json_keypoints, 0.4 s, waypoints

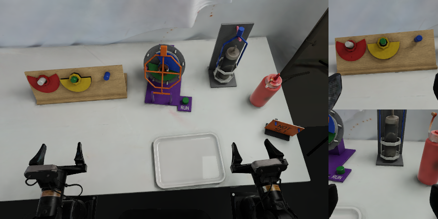R 179 -281 181, 97 8 -25, 9 -100 1, 100. L 181 313 193, 98 6 -19, 5 -100 -8, 100. Camera -5 -8 871, 42 0 -91, -2 -100 -1
{"right": {"points": [63.3, -290.7, 210.9, 174.0, -221.2, 181.0, 184.4, -340.5, 181.8]}, "left": {"points": [63.1, 305.3, 215.7, 183.7, 253.4, 188.3, 177.7, 372.7, 197.9]}}

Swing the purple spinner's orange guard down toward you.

{"left": {"points": [90.9, 296.8, 292.7, 204.1, 258.8, 255.7, 206.8, 328.4, 258.1]}}
